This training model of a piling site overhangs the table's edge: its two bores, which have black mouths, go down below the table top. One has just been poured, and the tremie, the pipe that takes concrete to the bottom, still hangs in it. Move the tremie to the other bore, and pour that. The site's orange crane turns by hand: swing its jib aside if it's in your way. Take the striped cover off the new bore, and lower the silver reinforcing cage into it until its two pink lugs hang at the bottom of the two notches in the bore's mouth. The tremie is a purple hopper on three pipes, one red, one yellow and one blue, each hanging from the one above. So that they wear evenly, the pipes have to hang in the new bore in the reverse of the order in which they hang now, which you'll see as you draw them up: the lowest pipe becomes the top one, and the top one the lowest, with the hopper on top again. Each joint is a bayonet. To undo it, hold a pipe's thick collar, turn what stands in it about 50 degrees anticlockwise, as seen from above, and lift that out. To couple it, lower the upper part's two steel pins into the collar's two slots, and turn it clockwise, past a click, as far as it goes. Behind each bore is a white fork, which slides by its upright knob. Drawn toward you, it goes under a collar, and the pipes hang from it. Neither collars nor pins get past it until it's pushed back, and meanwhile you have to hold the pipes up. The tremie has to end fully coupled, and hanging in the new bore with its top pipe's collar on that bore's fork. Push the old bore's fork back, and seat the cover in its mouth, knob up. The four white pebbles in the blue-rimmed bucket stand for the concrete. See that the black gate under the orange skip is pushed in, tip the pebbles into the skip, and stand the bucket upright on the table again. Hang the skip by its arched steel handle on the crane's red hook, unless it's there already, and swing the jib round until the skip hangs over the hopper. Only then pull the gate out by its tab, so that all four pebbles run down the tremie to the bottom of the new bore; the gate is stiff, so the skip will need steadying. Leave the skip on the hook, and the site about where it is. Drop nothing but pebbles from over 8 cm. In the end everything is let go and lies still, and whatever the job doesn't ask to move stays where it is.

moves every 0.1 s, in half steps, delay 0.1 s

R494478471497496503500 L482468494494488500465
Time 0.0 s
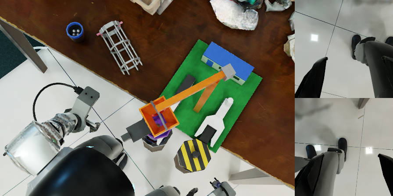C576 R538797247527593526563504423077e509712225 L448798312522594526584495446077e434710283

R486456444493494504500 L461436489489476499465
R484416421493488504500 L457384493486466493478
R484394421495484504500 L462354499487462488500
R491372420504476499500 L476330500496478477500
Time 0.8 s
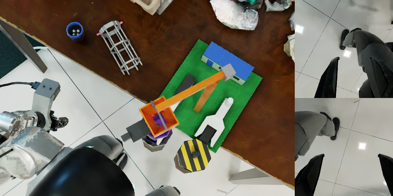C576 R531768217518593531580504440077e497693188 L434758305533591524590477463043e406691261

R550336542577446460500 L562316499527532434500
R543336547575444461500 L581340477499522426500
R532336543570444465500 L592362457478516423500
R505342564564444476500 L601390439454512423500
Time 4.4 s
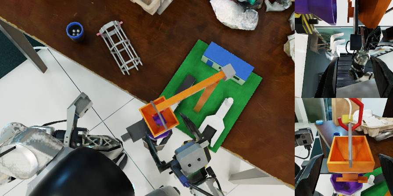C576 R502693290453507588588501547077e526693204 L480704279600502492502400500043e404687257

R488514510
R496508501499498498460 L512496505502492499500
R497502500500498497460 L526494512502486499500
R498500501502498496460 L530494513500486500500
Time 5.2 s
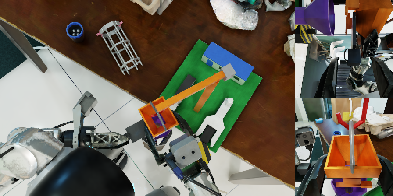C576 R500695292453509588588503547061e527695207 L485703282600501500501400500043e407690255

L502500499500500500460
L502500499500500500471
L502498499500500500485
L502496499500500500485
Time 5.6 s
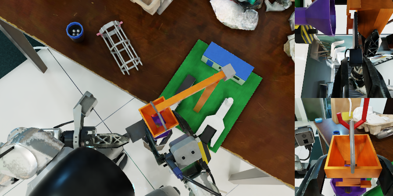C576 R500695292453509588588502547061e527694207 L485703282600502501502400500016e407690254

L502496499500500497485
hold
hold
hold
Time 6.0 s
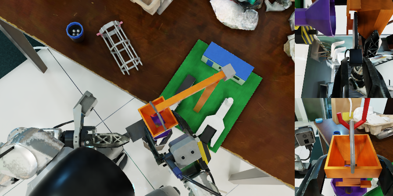C576 R500695292453509588588502547061e527694207 L485703282600503501503400500016e407690254

hold
L511498504
L522498510
L530498513
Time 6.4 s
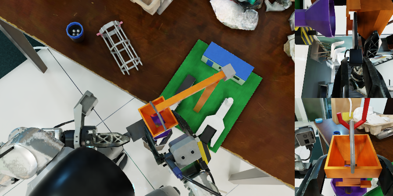C576 R500695292453509588588502547061e527694207 L486703283600502501502400499016e408691255

L530498516
L530498516
L529500515
L518500508
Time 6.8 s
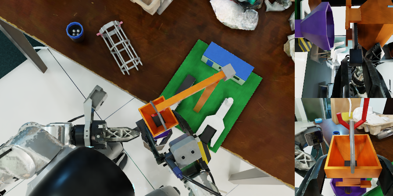C576 R501695292454509588589502546061e527694207 L491703285600502501502400499016e410696259

L510500502
R492500497 L504502502
R492500497 L503502500
R492502497
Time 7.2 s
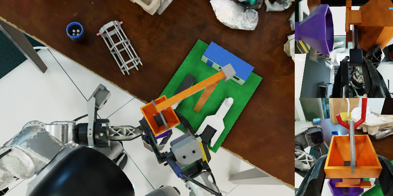C576 R501695292455509589589501545061e527694207 L492703286600501501501400500016e411697260

R492500497
R492500497
R492502497
R492502497
R492500497
R492500497 L503502500500500503514
R492500497 L503502500500500503513
R492500497 L503502500500500503510
hold
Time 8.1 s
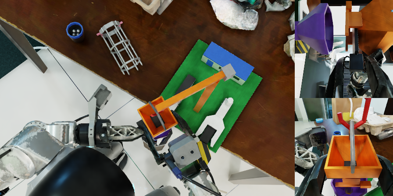C576 R500695292453509588588502547061e527694207 L493703286600501500501400500027e411697260

hold
hold
L469500516
L437500528503498503500
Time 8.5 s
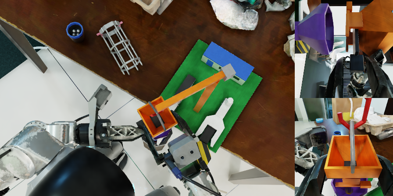C576 R500695292453509588588502547061e527694207 L493703286600501500501400500027e410696260

R503502500500500500517 L413512555520490520500
R502502499500500500517 L408520574539484535500
R502502499500500500514 L417524588553478546500
R501500502 L427526587560476551500
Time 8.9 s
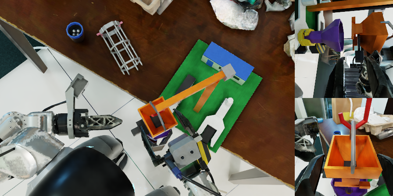C576 R500695292453509588588502547075e527694206 L479705294599514506515402489027e403688261

R519496470502500499500 L433528587563474554537
R537492439502500496500 L431532589564476558537
R550470435519500470500 L428534591562474560524
R546440455541496446500 L424536592562474560505
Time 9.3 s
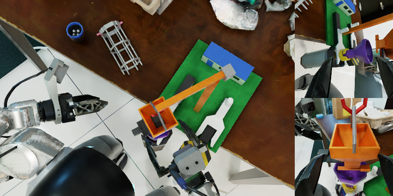C576 R503696285453512587588502547075e525689200 L469709307589536528545419461061e402684260

R538436480552496428500 L413550602561472558500
R532444491549496423500 L407560610561474558500
R526450499547496422500e507496505 L400574616558474558500
R523456502545496424500e511498509 L397580613557474559500
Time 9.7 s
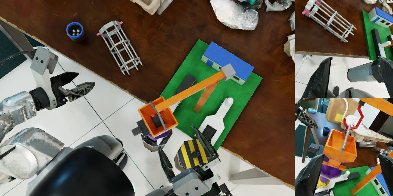C576 R509687281454506589579457544075e524685196 L457717323570546554571453448064e404688259

R521458503544498425464 L400578608551476556500
R522458504545498427464 L408574601549478553500
R522458504545498427477 L440556581533486538500
R522458504545498427495 L469544562519492525500
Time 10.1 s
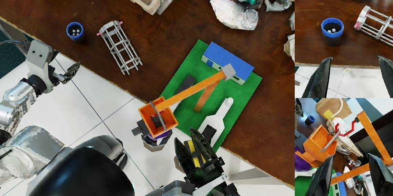C576 R512679282453502588549417528043e526686198 L444730341549543576586490450064e409696264

R521464506540500431500 L484522533507496515500
R519466510537500433500 L483510517504496510500
R508476522526502454500 L484500509502498509500
R499486533516502473500 L484498509502498506500
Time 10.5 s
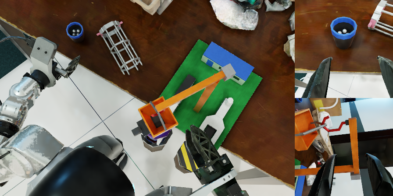C576 R515671284452499588510401505040e529689204 L443734346546543578587497451064e411699268

R497498524505502490500 L485498507502498506500
R501504513 L485498507502496506500
R504504502 L485496507502496506500
R506500500 L488496508502498506500
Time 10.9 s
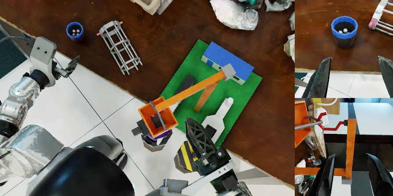C576 R513670287451500587501400500040e531689208 L443735346545543578587497451064e411699268

R506498500 L488496508504498505500
R506498500 L488496508504498505500
R506498500 L488496508504498505500
R506498500 L487496509502498506500
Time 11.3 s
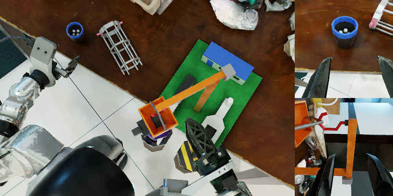C576 R513671287452500587501400500040e531689208 L443735346545543578587497451064e411699268

R506498500 L485496507502498506500
R506498500 L485496507502498506500
R504498502 L487496509504498505500
L485496507502498506500
L485496507502498506500
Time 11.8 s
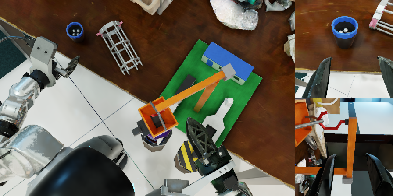C576 R514671287452500588501400500040e531689208 L443735346545543578587497451064e411699268

L488494508504498505500
L488494508504498505500
L488494508504498505500
L487494509504498505500
L487494509504498505500
L487494509504498505500
L485494507504498505500
L485494507504498505500
L488496508502498506500
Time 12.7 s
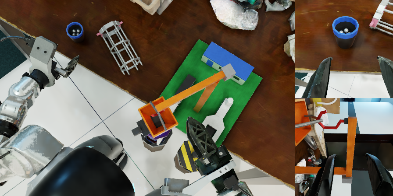C576 R514671287452500588501400500040e531689208 L443734347545543578587497451064e411699268

L490498506502498506500
L490498506
L491498505
L491498505
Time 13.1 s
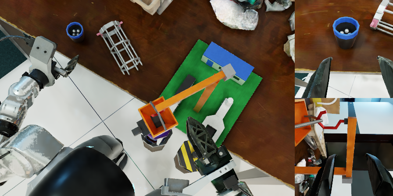C576 R514670287452499588501400500040e531689208 L443734347545543578587498451064e411700269

R490500522 L501508528
R480498544 L512518550
R470502560 L517528565
R469510562 L511534565500496506500
R475512554 L505530554500496506500
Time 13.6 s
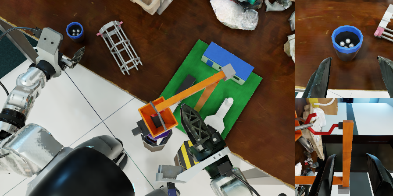C576 R510669294451498587502400498040e534690214 L446737355545542579587498451064e414702275

R480512544 L501526544500498506500
R490512525 L497514524
R496508511 L493506514
R500506503500502497460 L492498507501500504460
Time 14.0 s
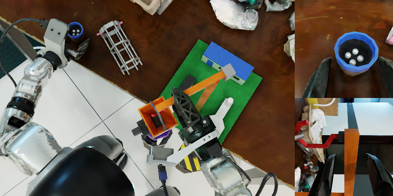C576 R507670301451499587502400500040e535692221 L448741361544543579588499452064e418704282

R498502501500502497460 L495496507501500504460
R500502500500500497474 L495494507503500503460
R500502500500500497487 L497494505503498503461
R500502500500500497486 L497496505501498502461
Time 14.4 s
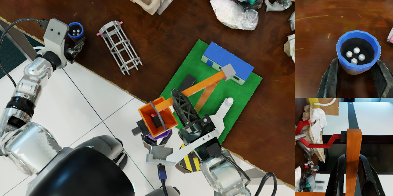C576 R507670301452499588502400500014e535692221 L448741361544544578588499452040e418704282

R500502500499500498486 L497494505501500502461
L495496507
L495496507
R498500507500504500490 L494496508
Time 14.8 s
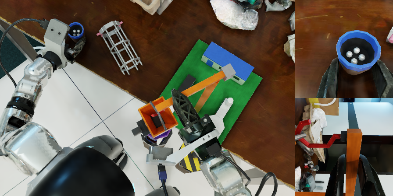C576 R507670301452499588502400500014e535692222 L448741361544544578587499452040e418704282

R496500511500508500490 L494496508
R496502517500512500490 L494496508
R496502520502514499490 L494494505
R496502522500516500490 L494494505
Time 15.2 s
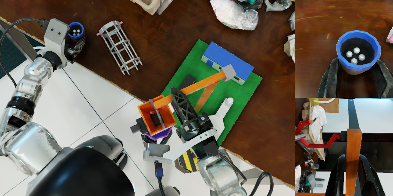C576 R507670302455499589501400500014e535692223 L448741361544544578587499451040e418704283

R497500524499516498490 L494496505
R498502528499520498490 L495496507
R499502530500522500490 L494496508
R503502534500524500490 L492496507
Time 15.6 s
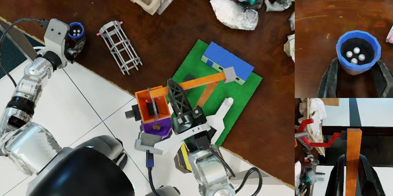C576 R506670306464500593501400500014e534694227 L448741361544544578587499451040e418704282

R505502536500526500490 L492496507
R509502540500528500490 L492496507
R513502542500532500490 L492496507
R518502542499534498490 L492496507
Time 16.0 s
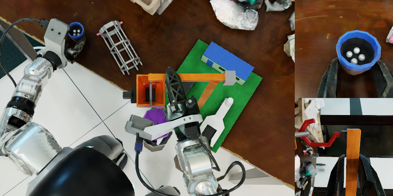C576 R506670312477500597501400500014e532696235 L448741361544544578587499451040e418704283

R524504543499534498490 L495496507
R528504542499536498490 L497496505
R533502541502536499490e472508551 L500496503
R538502538500538500490e471506546 L500496503
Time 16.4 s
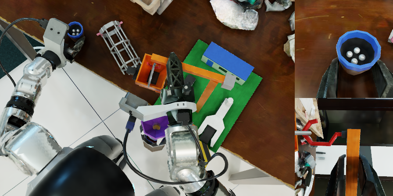C576 R508670320494500600501400500014e529696244 L447741361544544578588499452040e418704283

R541502536499536498490 L500496503
R543502531499536498490 L500496503
R545502527500536500490 L500496503
R545502522500534500490 L500464503
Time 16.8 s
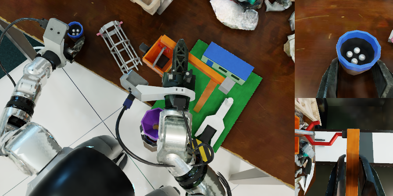C576 R513670326512500599501400500014e525696251 L447741361544544578588499452040e418704283

R547502517500532500490 L500434503
R543502513500530500490 L525398502502508499490
R543502510500528500490 L551386501502516499490
R542502506500526500490 L584382496500528497490
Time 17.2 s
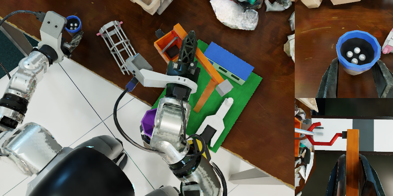C576 R518670330527499596500400499014e523695256 L449730362545544578586501449040e414701284

R540502503500524500490 L601386491500536497490
R537502500500522500490 L611388491500540497490
R536502498498522501490 L610390489499540498490
R534502497498520501490 L614400488497540500490
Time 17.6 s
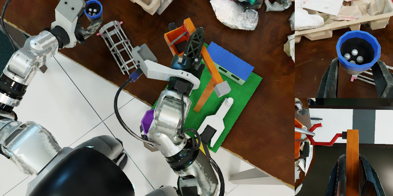C576 R522670331536499593500400499014e521694258 L467710362561543566573501432040e414695294

R534502497500520500490 L617406488497540500490
R527502495500514500490 L627436485493540501490
R522502494500512500490 L633456488491540502490
R518502493498508501490 L631470489494538502490
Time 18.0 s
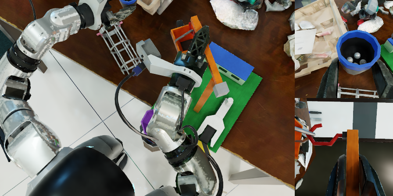C576 R525670332542499591500400499014e520694259 L489692360577541549553501415040e424687310

R518502493498508501490 L624482493495536507490
R512502492498508501540 L592490499497526505490
R509502492498508501540 L569492501498518504490
R501496492502506499538 L534498502500508503490
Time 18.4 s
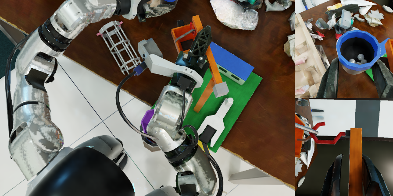C576 R526672331544503590502400502032e520694259 L510687358585543531535499406040e438680318

R489486494506502495518 L518494503
R470484489506500495505 L505490503
R452484484506500495500 L507484502
R436480479507500496500 L507482502
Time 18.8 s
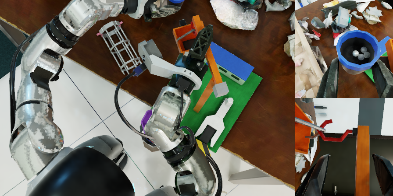C576 R525673330546505589502400504059e520694260 L512689358584546529532499405040e440679319

R431478475509500495500 L507482502
R451498453508484512500 L507482502
R472520429507468526500 L507482502
R482540407504452544500 L507482502
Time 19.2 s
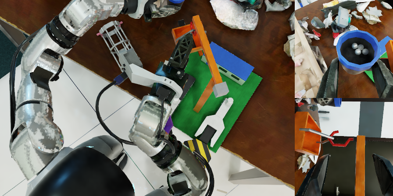C576 R517675325543507590506400505059e517697258 L512689358584546528532499405040e441679319

R470544401505442554500 L505484503
R469540397506438559500 L503488503
R469538397507436560500 L501494502
R463532400510438563488 L500496500
